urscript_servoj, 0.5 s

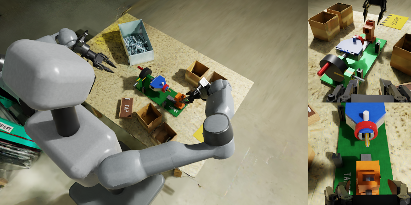R joints 45 52 -105 68 67 -2 -58, 580 -125 110, 0 58 -82, 100 -1 -1, 69. L joints 96 -8 -64 -109 -51 23 57, 414 266 227, 35 -73 -59, -90 -43 0, 39. Camera -47 -406 1143, 41 33 -85, 63 -77 0
servoj([0.7800, 0.9040, -1.8281, 1.1894, 1.1766, -0.0300, -1.0096]) # right
rq_move(59) # right
servoj([1.6680, -0.1322, -1.1244, -1.8971, -0.8845, 0.3946, 0.9896]) # left
rq_move(145) # left

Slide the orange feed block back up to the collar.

servoj([0.7790, 0.9075, -1.8259, 1.1860, 1.1756, -0.0321, -1.0087]) # right
rq_move(175) # right
rq_move(142) # left
